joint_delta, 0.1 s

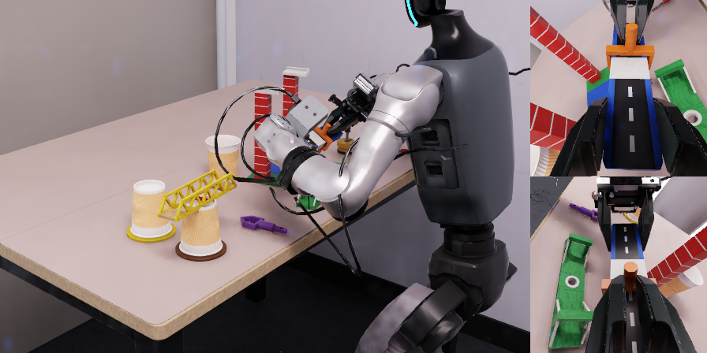R joints -21 -42 16 -20 11 -5 53, 238 -20 115, 19 94 -29, 86 -1 51, 9. L joints -18 51 -7 -18 -13 -4 -60, 248 53 99, 23 -90 -37, -86 -1 -50, 36. Camera -489 1169 564, 55 -75 -37, -80 -60 1

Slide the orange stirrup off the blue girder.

R518478466536533450531491 L500500500500500500501488
